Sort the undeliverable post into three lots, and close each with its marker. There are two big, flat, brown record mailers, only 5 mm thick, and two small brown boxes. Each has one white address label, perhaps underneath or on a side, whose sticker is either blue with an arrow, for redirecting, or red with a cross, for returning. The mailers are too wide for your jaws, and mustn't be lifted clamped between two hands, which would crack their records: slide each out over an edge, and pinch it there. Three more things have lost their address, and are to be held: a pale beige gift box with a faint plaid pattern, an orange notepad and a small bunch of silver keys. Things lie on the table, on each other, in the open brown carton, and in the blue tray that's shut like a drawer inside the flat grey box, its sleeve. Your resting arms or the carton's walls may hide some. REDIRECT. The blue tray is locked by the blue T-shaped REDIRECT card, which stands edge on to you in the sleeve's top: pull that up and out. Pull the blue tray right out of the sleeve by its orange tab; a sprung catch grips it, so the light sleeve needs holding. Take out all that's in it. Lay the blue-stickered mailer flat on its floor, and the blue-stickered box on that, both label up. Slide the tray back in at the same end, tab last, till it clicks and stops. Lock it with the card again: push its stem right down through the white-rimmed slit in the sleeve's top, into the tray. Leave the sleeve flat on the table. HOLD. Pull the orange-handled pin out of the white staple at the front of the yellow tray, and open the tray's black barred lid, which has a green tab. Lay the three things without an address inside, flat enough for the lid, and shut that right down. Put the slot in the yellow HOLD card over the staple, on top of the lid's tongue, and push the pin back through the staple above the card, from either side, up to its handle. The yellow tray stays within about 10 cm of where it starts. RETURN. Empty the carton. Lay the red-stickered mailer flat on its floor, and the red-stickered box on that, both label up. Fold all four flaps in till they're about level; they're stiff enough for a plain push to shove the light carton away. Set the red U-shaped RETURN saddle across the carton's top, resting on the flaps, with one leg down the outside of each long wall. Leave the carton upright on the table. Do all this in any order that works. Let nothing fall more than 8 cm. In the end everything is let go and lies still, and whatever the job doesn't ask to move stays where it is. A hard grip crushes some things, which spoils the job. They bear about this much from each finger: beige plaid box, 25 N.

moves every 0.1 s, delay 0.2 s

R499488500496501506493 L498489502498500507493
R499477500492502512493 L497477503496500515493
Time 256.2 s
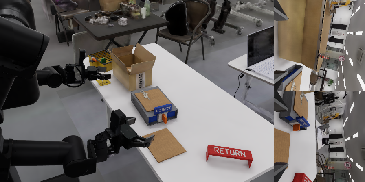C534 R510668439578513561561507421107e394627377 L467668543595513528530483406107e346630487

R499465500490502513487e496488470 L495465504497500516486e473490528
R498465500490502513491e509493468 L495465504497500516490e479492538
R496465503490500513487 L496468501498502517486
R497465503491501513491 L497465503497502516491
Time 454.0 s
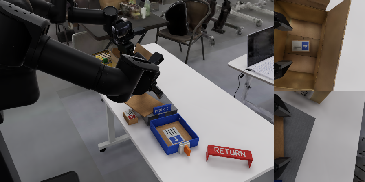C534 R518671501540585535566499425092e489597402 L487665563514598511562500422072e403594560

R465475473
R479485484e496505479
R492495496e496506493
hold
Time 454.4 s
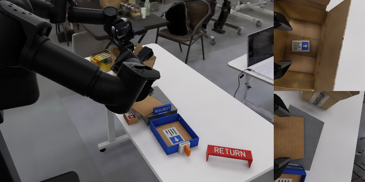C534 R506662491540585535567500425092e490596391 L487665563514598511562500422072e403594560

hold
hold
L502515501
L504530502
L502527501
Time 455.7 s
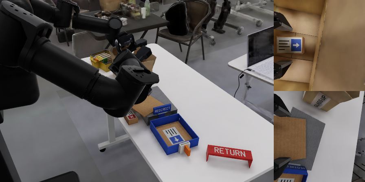C534 R506662491540585536567500425092e490597389 L491684564514598511563500422072e410598554

L501508501
L501508501
L501507501
L501507502
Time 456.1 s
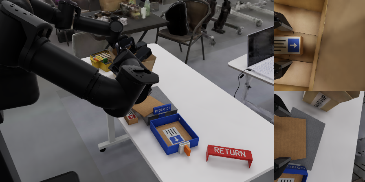C534 R506662491540585536567500425092e490597389 L491688564513599510562500422072e412599552

L501505502
L501502501501500500460
L499501500501500500460
L499501500500500500467
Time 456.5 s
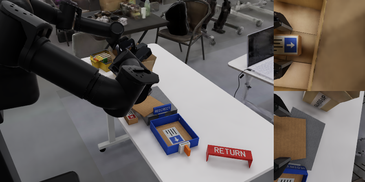C534 R506662491540585536567500425092e490597389 L491690565514598511563500422062e413599551

L499502500500500501484
L499501501500500501483
L498501501500500500483
L498501501
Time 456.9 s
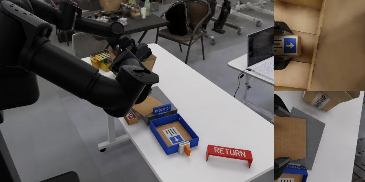C534 R506662491540585536567500425092e490597389 L492690565514598511563500422046e413599551

hold
hold
hold
R506480491500503499500 L500488498
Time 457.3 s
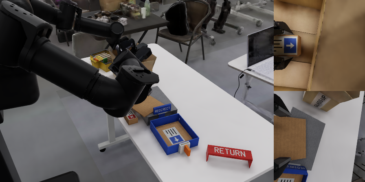C534 R506662491540585536567500425092e490596389 L492690565514598511563500422046e413599552

R512460482501505498500 L501474497
R518452478502506496500 L507455493
R519455476502506496500 L510444490
R518470476502506497500 L512446491
R519481476502507496500 L510455493
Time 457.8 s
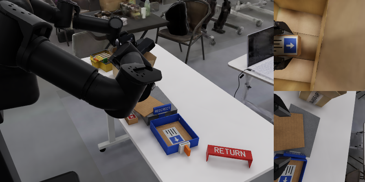C534 R511647482545583533560499420092e491592381 L491676562511599511563501422046e410597555

R518489475502507496500 L508459493
R510493485501504498500 L507472496
R512498483501505498500 L505472496500498498490
R516499477502506497500 L501466493500496499490
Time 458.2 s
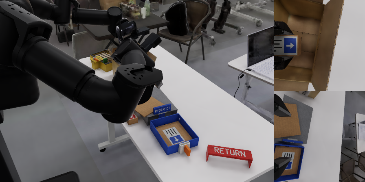C534 R518641473552580530553497415092e490588372 L493662559513599511562501422046e408594558

R520500469502508497500 L502459491500496498490
R512500480501505498500 L502472494500497498490
R512501481501505498500 L502472494500497498490
R516500477502506497500 L499466492499495499490e496481510
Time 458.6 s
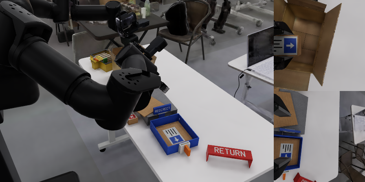C534 R525640464558577527545497411092e487587364 L493651557512598512567501425046e407591560

R520501469502508497500 L499460490499494499490e495476512
R511501481501505498500 L499472497502497499490
R512500481501505498500 L499481491501496499490
R516499476502506497500 L495482487500493499490
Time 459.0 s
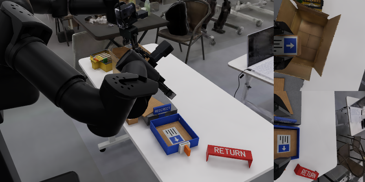C534 R531641454563574523537497407092e485585358 L492639554512599512572500430046e405586563

R521500468502508496500 L495477485500492499490
R512501482501505498500 L497484492501495499490e498476508
R512501482501505498500 L497490491501494499490
R517500476502506497500 L494493486501490500490
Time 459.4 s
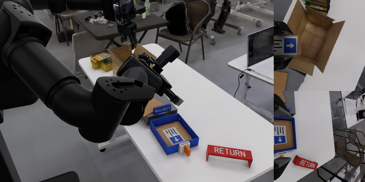C534 R537640445568571519529497404092e481584352 L489634549510599513578500438046e404580565

R521501468501508497500e488500485 L493494480500488500490
R513501480501505498500e492502492 L496494488500494499490
R513502480501505498500 L495495488500494499490
R517501474502507497500 L493497484500489499490e504487501
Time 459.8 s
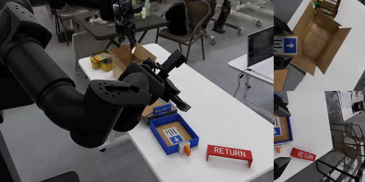C534 R544640436572568514521498402092e478583348 L487632544508599515586501449046e404576566

R521501468502509497500 L491497479500488500490
R513501481501505498500 L496496487501494500490
R505501493 L494497481500491500490
L490497474500484499490e515483495
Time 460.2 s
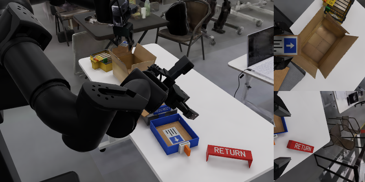C534 R550640426576564509512500401092e476582345 L484632539506598516593501462046e406572566

L488498468500483499490
L488498470501483500490
L488506472500484500490e525492487
L490511474501485499490
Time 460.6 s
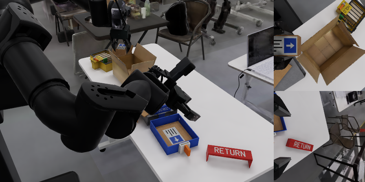C534 R550640426576564509512500401092e476582345 L479633529501599517599501489046e412569563

L492522481501490500490
L494532485500496501490
L494533490499497501490
L496533492499497500490
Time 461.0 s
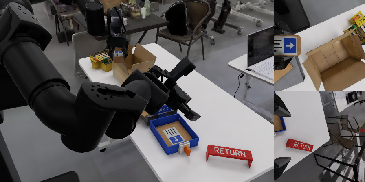C534 R550640426576564509512500401092e476582345 L477641521500598518600500504046e419571559

L497534493500497500490e506518491
L496537493500497501490e506520490
L497524494
L496525494500498501490
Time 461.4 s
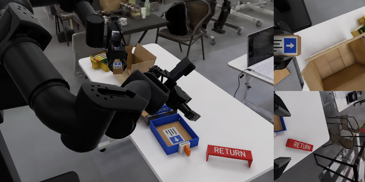C534 R550640426576564509512500401092e476582345 L476654519499598518600499509046e421579555

L499530494500497500490
L496535493499497500490
L497524495
L498519495500498500490
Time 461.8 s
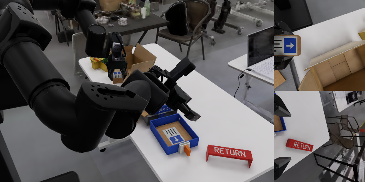C534 R550640426576564509512500401092e476582345 L474666517498598518599500512046e422586552

L501517496
L499517495499498500490
L499513496e496515494
L500510496
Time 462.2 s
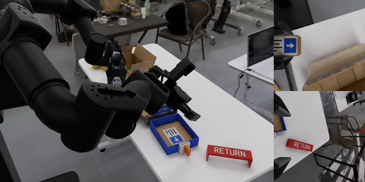C534 R550640426576564509512500401092e476582345 L474674516498598518599500515046e422592550

L499509496
L501507497500499500490
L501506497
L501506497
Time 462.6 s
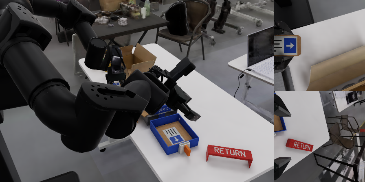C534 R550640426576564509512500401092e476582345 L473678516497598518599500516046e421596548

L501506497
L502503497
L502500498
L502498498
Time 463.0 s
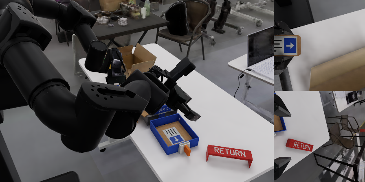C534 R550640426576564509512500401092e476582345 L473681515497598518599500516046e421597547

L502498498
L502498499
L502498498
L501499499
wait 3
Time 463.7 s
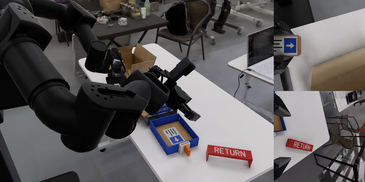C534 R550640426576564509512500401092e476582345 L473681515497598518599500516046e421598547

L500507500499499500490
L500513501
L498516501
L498513500
L498510500
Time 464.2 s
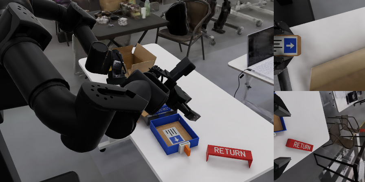C534 R550640426576564509512500401092e476582345 L474684515498599517599500517046e420599546

L499509500e494510497
L499506499e495508498
L498507499
L499507499
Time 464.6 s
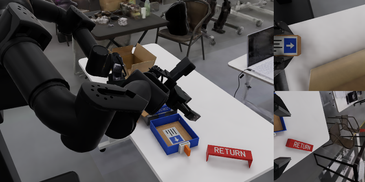C534 R550640426576564509512500401092e476582345 L474687516498599517599499517046e419602545

L499508500
L499506499
L499503500499500500524
L500501499499500500524
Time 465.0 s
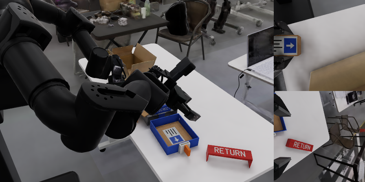C534 R550640426576564509512500401092e476582345 L473690516497599517599500517046e418603544

L499501500500500500520
L499501501500500501506
hold
hold
